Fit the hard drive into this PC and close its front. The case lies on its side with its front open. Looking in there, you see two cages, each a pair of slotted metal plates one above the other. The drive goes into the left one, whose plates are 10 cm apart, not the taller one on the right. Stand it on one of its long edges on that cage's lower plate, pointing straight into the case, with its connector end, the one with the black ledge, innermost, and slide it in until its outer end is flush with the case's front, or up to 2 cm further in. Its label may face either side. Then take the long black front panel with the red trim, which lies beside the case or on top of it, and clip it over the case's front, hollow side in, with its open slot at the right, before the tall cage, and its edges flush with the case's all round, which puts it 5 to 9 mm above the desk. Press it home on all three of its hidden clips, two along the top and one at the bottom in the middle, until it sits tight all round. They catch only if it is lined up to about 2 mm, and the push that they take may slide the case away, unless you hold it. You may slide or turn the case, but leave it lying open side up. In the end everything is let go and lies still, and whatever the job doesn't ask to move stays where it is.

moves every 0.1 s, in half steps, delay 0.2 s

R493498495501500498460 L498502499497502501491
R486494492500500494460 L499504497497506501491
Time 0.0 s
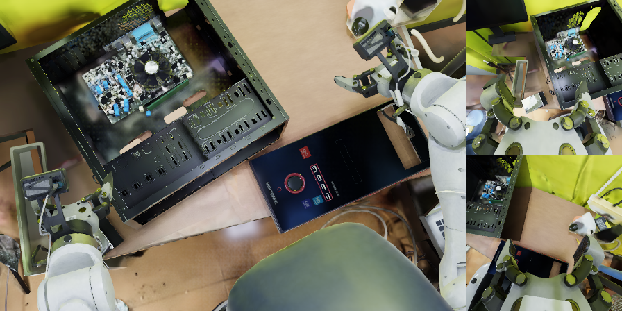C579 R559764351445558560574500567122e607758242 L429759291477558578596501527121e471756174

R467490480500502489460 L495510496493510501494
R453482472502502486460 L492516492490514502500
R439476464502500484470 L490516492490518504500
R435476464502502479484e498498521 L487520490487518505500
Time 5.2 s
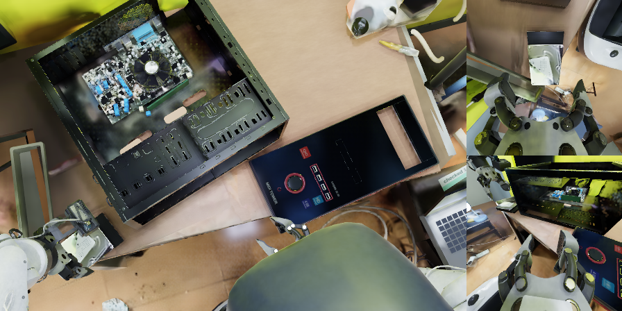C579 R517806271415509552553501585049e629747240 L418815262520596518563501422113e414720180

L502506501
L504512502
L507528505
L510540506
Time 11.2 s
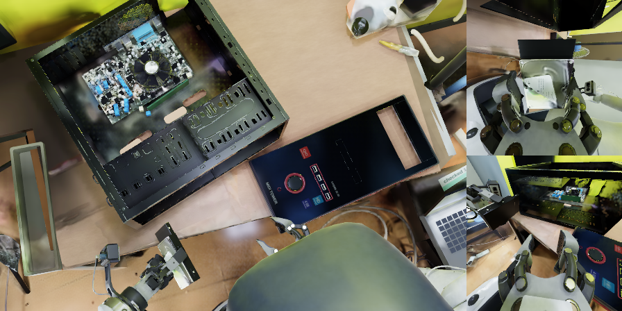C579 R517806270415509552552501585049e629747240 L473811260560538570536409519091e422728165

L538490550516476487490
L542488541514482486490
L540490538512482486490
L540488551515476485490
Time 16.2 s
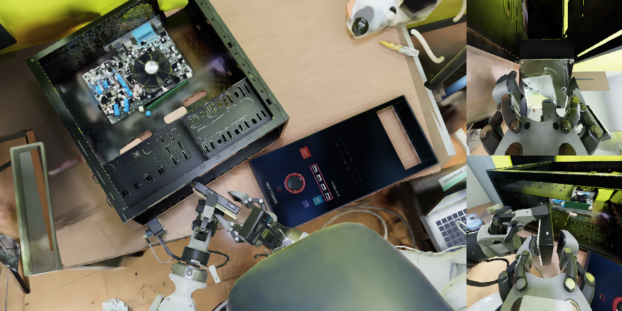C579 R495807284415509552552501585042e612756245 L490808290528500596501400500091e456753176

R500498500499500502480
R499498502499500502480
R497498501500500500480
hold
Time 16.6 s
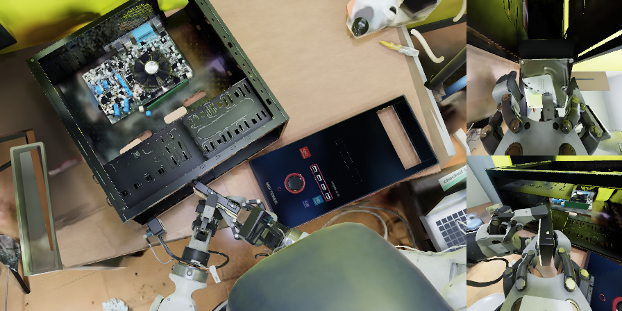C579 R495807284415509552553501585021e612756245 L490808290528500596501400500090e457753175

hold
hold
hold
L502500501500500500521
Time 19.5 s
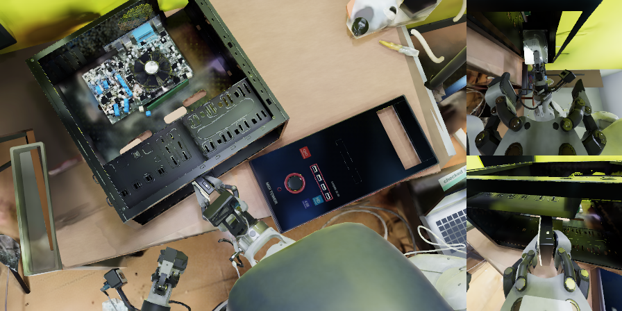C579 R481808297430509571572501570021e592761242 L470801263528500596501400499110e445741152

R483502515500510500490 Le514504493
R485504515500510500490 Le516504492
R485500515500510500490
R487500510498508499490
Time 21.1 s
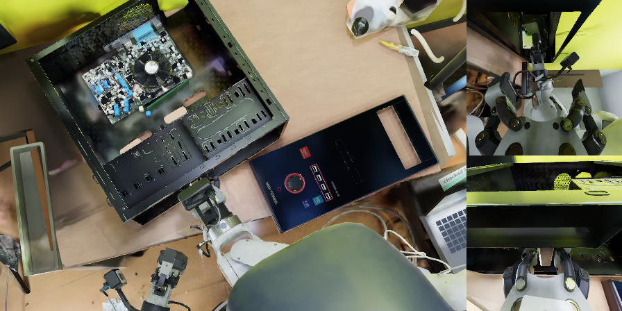C579 R474808305445509583583501555021e574760238 L470800263528499596501400499110e449742150

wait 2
L494492500501502503493
L487486499500504506493
R500502500 L472468499500506515495
R500504500 L462454497502508520500
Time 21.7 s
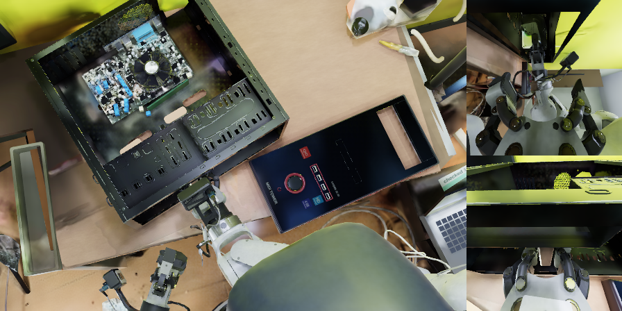C579 R474808305445509583583501555021e574760238 L470800263529500596502400499106e448741149

L453444498501510524500
L453444498500512526500e460454477
R500502500 L458446498503510523500e466458482
R500502500499500502532 L456448497503510525500
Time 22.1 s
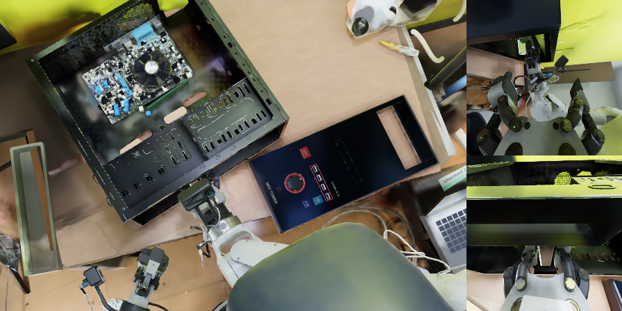C579 R474808305445509583583501555021e573760238 L462791263535505594517401499103e440734146

R500502500500500500532 L456446497501514529500
R502504501498500499526 L461452499502510522500
R503508497498500499508 L470462500503512525500
R504506495 L473466497504518532500
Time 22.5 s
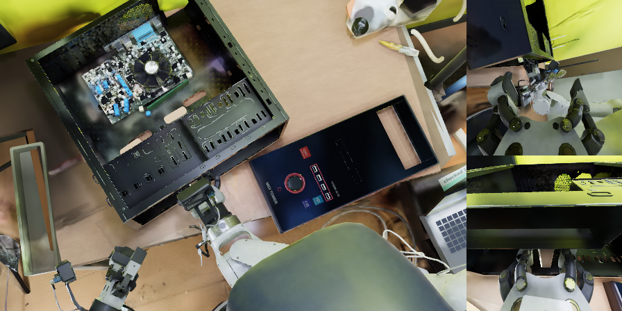C579 R473808305445508583583501555047e573760238 L453780263541511591534406496103e432724144

R511506485498496499500 L476470501508520534500
R516504476498492499500 L487482501508520534500e490488504
R525504467501486498500 L492492503508520534500e496500505
R532504459501484498500 L493492506510520532500
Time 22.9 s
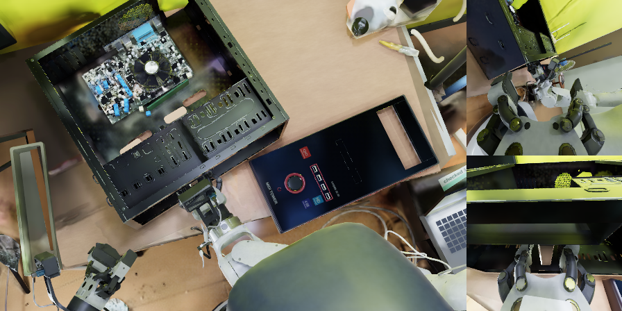C579 R474808304443509582582502557051e576760238 L449775262549518585553416487103e426717145

R545502458499480497500e583502487 L496494505510520532500
R554498459498476499500e596498492 L491494505510520532500
R572500478493482495512 L493492506511520531500
R579500492490486492512 L493494506509518532500
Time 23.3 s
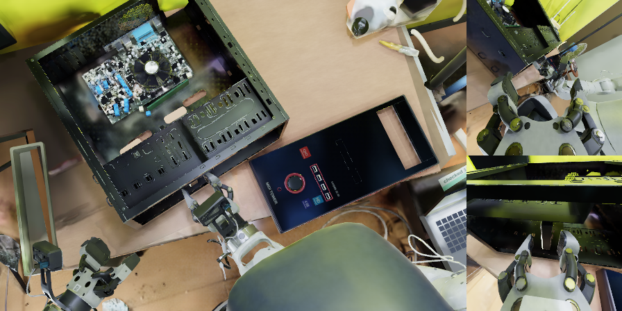C579 R480807296433509574574502567051e589761237 L449774262556526579569432473103e424717146

R555498497493490495508 L496494505507512520500
R553502507490496492500 L496492505507510516500
R563502515484500487500 L497496503506514522500
R565498520486500488500 L496494505506514522500
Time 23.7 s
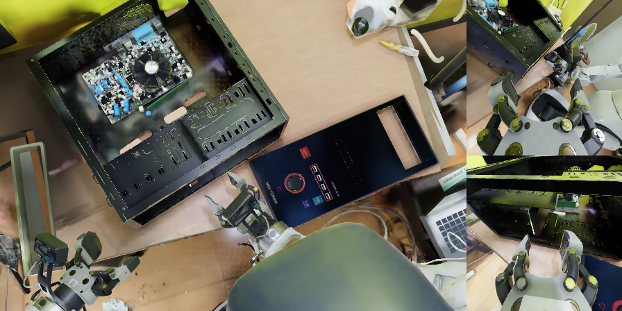C579 R492807294427516567568503573062e606758239 L449774263559533574576447462103e423716147

R566502523486502488500 L498492506507512520500
R569506526482504486500 L498494504509514521500
R568504528480506485500 L498492504509514521500e485482511
R570502529481506483500 L496492505506514522500e482478512
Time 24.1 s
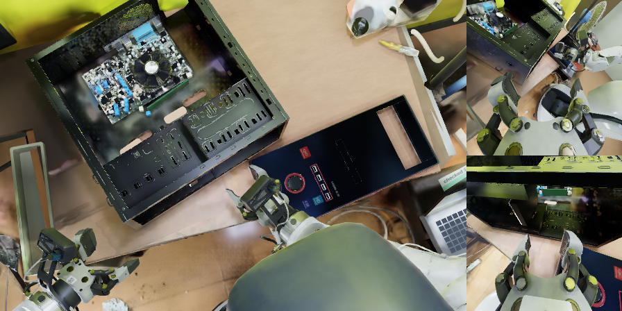C579 R505807298430531564569506572063e618754242 L448774263560539569579461453103e422715149

R570502529481504483500 L500498500505516524500
R570502529481504483500e544470509 L502496501506514522500
R569502531481506483500e538470507 L499494502507514520500
R570502529480506485500 L496494505507514520500
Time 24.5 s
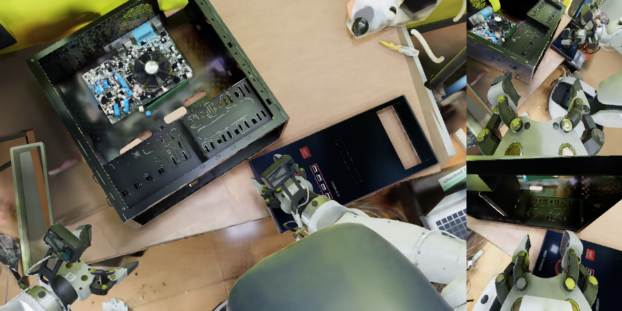C579 R519809304437548561573509568063e627748245 L448774263560546565579477444103e420713150

R568500530482506486500 L498494506507514520500e482476512
R569502531483506484500 L498492504508514523500e479470513
R569502531481504483500 L500496500505516524500
R569502531481504483500 L502498501504514521500
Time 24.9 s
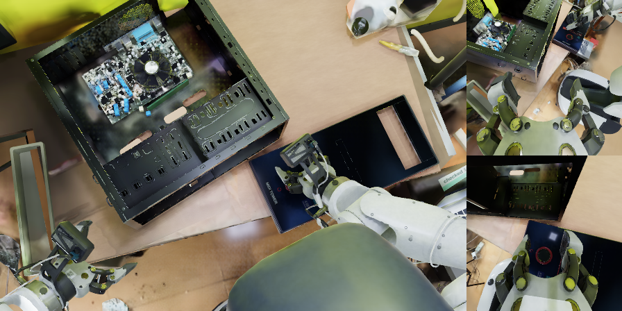C579 R532809309446563555577511563063e634741248 L447773263558552562576492435103e418711152

R569500533483506484500 L499496502507514520500
R569500533483506484500 L499496502506516522500
R568500535483504484500 L499496502506514522500e487478510
R570498535481504483500 L498494504507514520500e485474509
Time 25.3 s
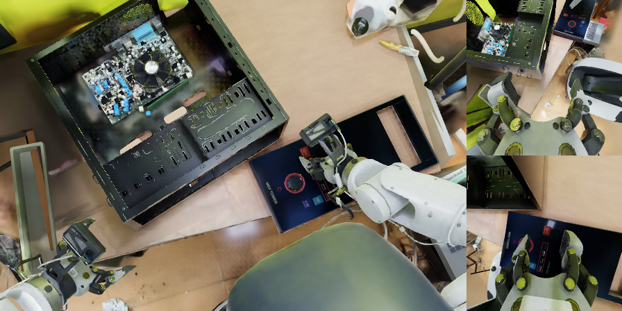C579 R546811314456577546580511559063e639735254 L447773263555559558569506428103e416708153

R572500536482506482500 L501498498505514519500
R569500537483506482500e504484517 L500496500505512519500
R568502535483506484500e500488515 L502498501505510515500
R570502535480508485500 L499498502504510512500
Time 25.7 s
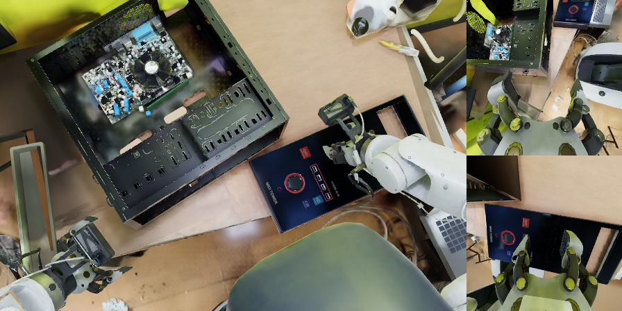C579 R559811320467588535583510554063e642729259 L447773264551565556560519422103e414705154

R570500535481506483500 L502498501502508510500
R569498537483506484500 L504496502502506505500e493484506
R569500537483506484500 L503498499500504504500e493482506
R568502535481506483500
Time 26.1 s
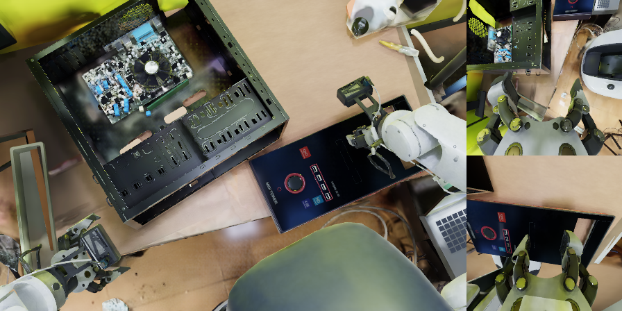C579 R573812326478595522586508550063e641727263 L447773264549568555554526420103e414704155

R566500534480508485500
R562500534482508486500
R553502528486506488500
R535500521490504492500
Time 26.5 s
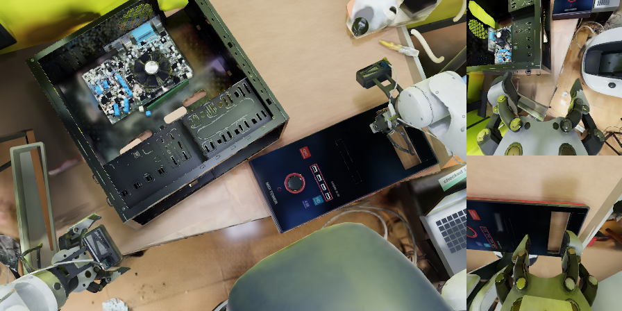C579 R587813332491599508589505545063e639726268 L447773264548569554552527419103e413702155

R528500516492502494500
R527502513492502494500
R525502513492504494500 Le496488505
R520502510493502495500 Le494488504
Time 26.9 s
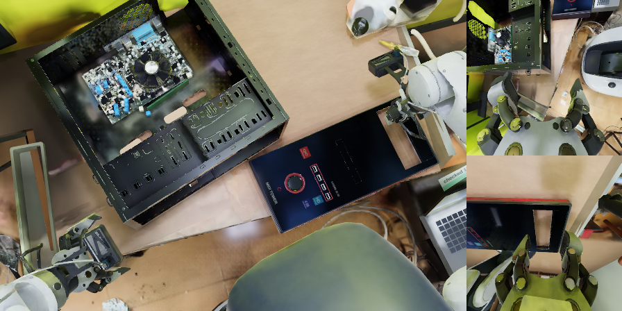C579 R595813335497600500590503543063e636727272 L447773264548569554552527419103e413702156

R516500509495502496500e497486518
R513500505e499482519
R518498509498500495500
R517500507495502496500
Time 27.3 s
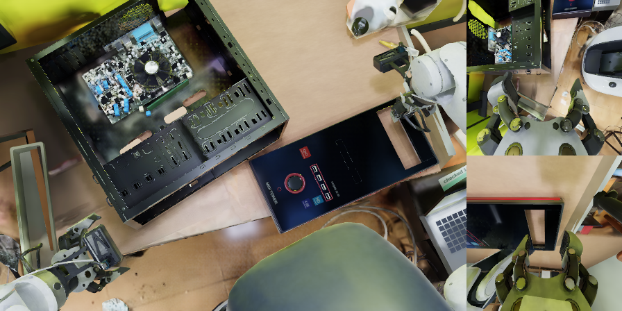C579 R598813337499600496591502541063e634727275 L446773264548569554552527419103e413701156

R513500505494502498500
R509500504
R503500503e500488511
Re502488510
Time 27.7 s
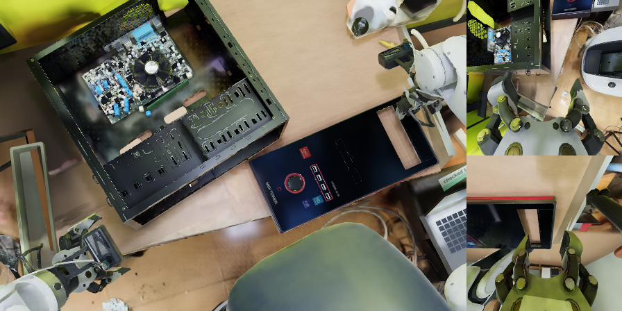C579 R601813338502600493591501540063e633726277 L447773263548569554552527419103e413701156

R506498502
R506498502
hold
hold
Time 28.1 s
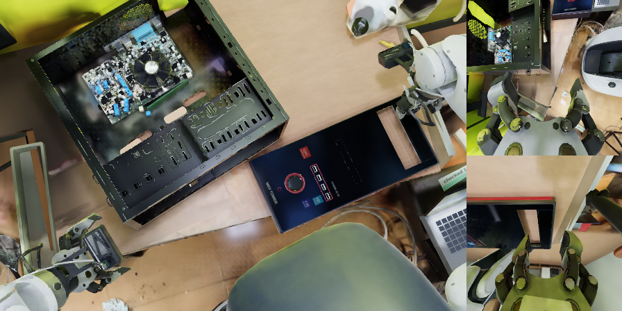C579 R601813338502600493591501541063e633724278 L447773264548569554552527419103e413701156

hold
hold
hold
hold
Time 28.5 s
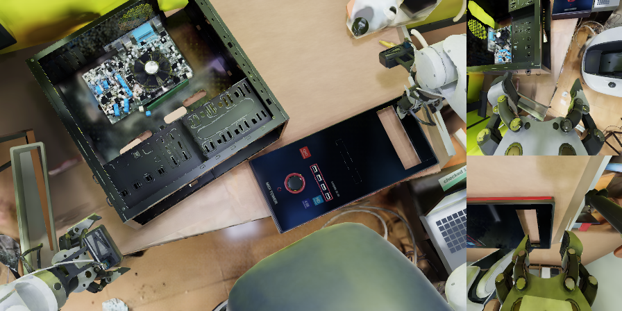C579 R602813338502600493591501540063e633724278 L447773264548569554552527419103e413701156

hold
R500506500
R500512500
R499526497
R498538495
R499544493
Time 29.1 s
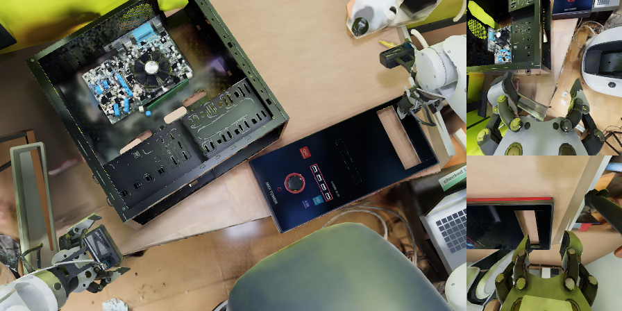C579 R602815339502600493592501540063e633725278 L447773264548569554552527419103e413701156

R499542491e489508506
R499536493499500497500e491504507
R501518498
R498514499
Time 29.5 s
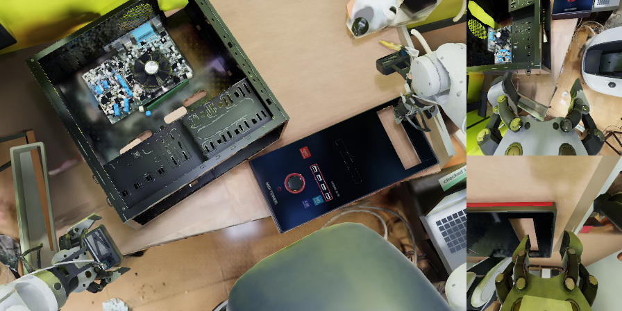C579 R602823337502600493592501540063e630727278 L447773264548569554552527419103e413701156

R498516499
R497518497
R497516497
R499514497
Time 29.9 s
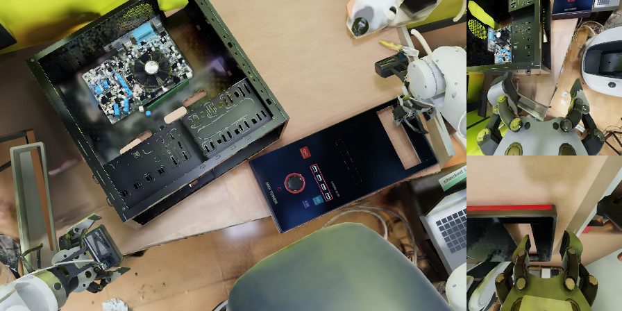C579 R602826337503600493592500540063e629728279 L447773264548569554552527419103e413701156

R499514497
R499514497
R497508497500500500460
R496504498500500500460
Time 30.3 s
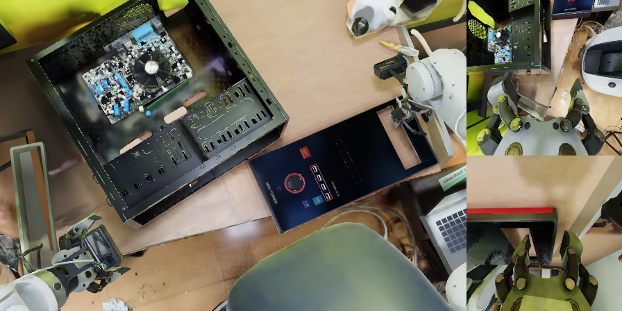C579 R603829337503600493592500540063e628729279 L447773264548569554552527419103e413701156

R498502499500500500460
R498502499500500500460
R498502499500500500460
R498500499500498500460
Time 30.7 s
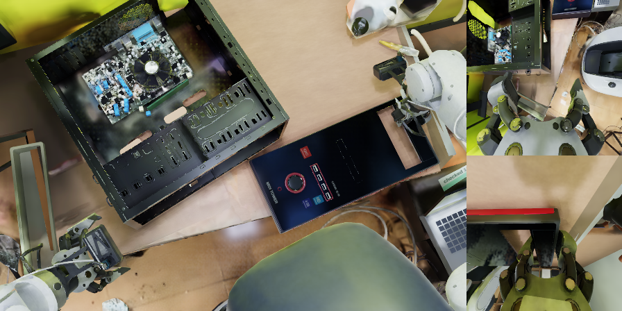C579 R602829337503600493592500540042e628729279 L447773264548569554552527419103e413701156

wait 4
R499496497
R500490496
R504476495
R507464494501502503490
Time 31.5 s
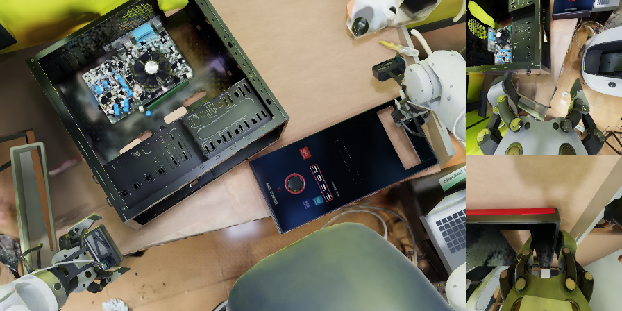C579 R602829337504600493591500541042e628729278 L447773264548569554552527419103e413701156

R502454494507500505490
R502450494510498506490
R496450494517498511490
R494450493521498513490
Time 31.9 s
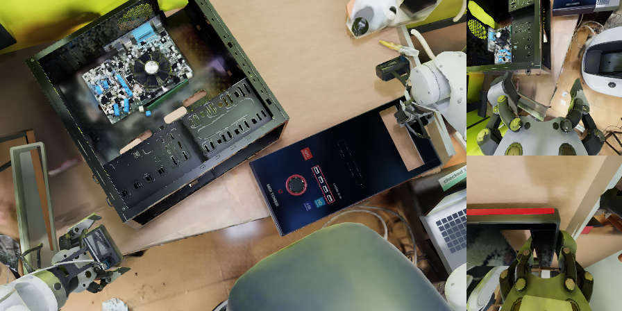C579 R602822335501600496591501541042e634724276 L447773264548569554552527419103e413701156

R490456492526496515490
R485462494529494519490
R484464491529494519490
R484466491529494519490
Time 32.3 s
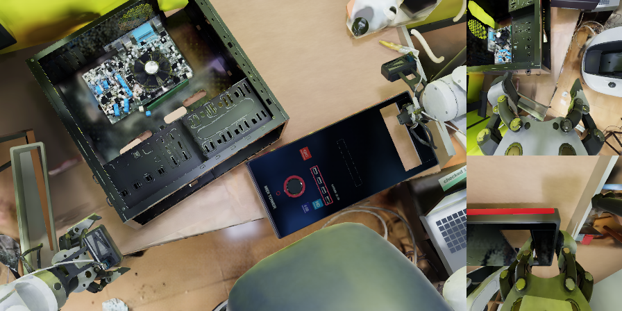C579 R598814335489598514590504543042e644713271 L447773264548569554552527419103e413701156

R482466491531492519490
R482468491532492517490
R479470487530494517490
R476470486529494519490
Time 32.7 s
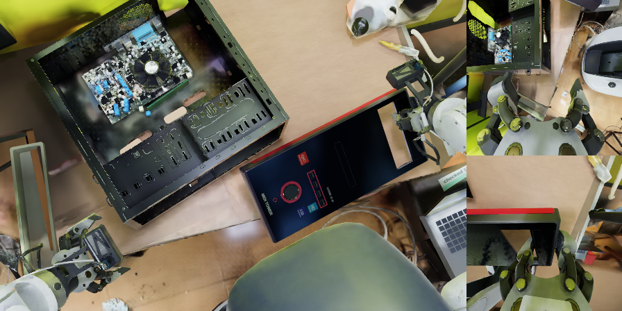C579 R593806335472589536587507548042e649699269 L447773264548569554552527419103e413701156

R462472482529496519490
R453476478529496519490
R439480470527496518490
R433484468525498517490
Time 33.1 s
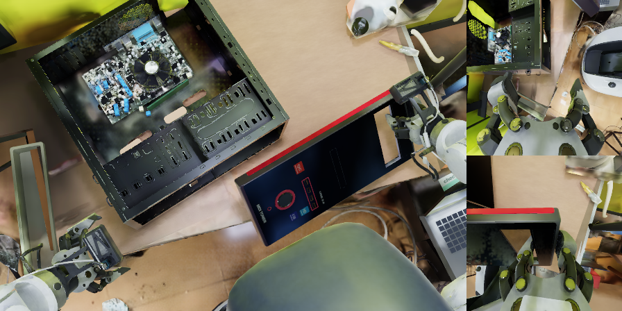C579 R586800333460573555585507553042e650692269 L447773264548569554552527419103e413701156

R441488471520500515490
R442492474516500513490
R435490473519500512490
R426488469522500515490
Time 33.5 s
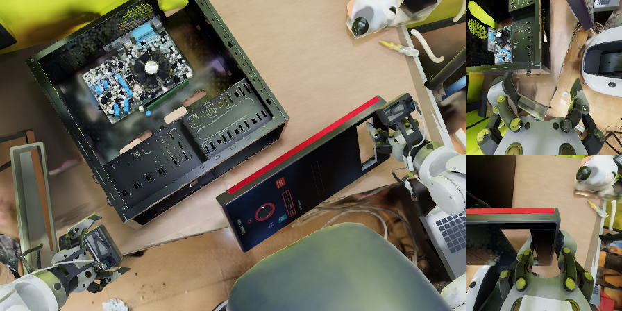C579 R575797328453558566583505555042e650699268 L447773264548569554552527419103e413701156

R451492478513500512490
R453494478511502511490
R442488478519502512490
R426488469520500515490
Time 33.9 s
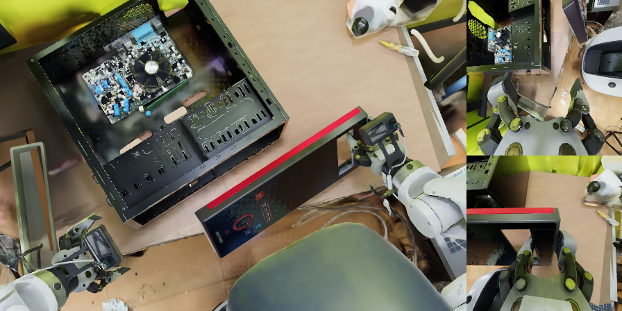C579 R564795323449545573583504555042e649710264 L447773264548569554552527419103e413701156

R452494480511502509490
R452492485513502510490e482556471
R440486482521502513490
R433490474520502515490
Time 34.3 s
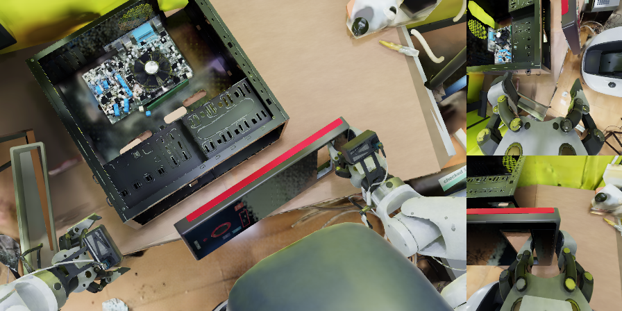C579 R553794318447533578583503556042e646722259 L447773264548569554552527419103e413701156

R433498479518502514490
R440500488517502511490
R451500493513502510490
R461504499510500508490
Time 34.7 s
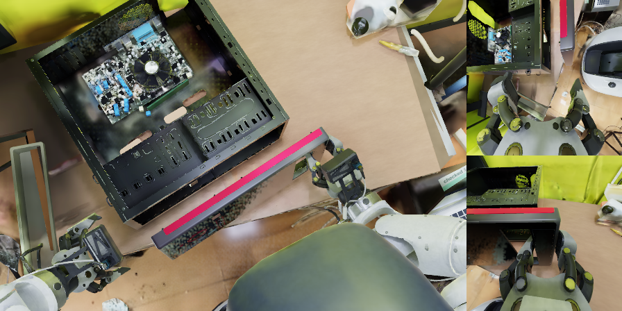C579 R541793314445517582583501555042e639735253 L447773264548569554552527419103e413701156

R470508505507500505490
R475506507506500502490e475528483
R480500507505500504490e481520483
R490504509
